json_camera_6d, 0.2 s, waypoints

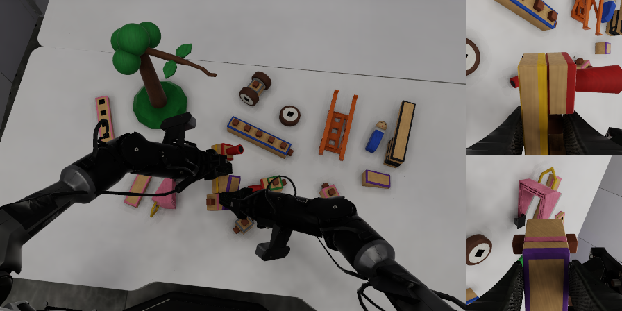R -2 84 721, -75 -9 66, -65 -12 -75, 31. L -25 26 744, 65 13 75, 76 -13 -64, 26. Camera 870, 0 -35 -94
{"right": {"position": [-0.002, 0.084, 0.721], "rotation": [-0.143, 0.989, -0.033, -0.647, -0.119, -0.753], "gripper": 0.031}, "left": {"position": [-0.025, 0.026, 0.744], "rotation": [-0.016, -0.984, 0.180, 0.756, -0.130, -0.642], "gripper": 0.026}}

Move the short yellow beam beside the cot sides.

{"right": {"position": [-0.004, 0.083, 0.720], "rotation": [-0.136, 0.990, -0.023, -0.642, -0.106, -0.760], "gripper": 0.049}, "left": {"position": [-0.026, 0.026, 0.743], "rotation": [-0.022, -0.982, 0.190, 0.756, -0.141, -0.639], "gripper": 0.015}}
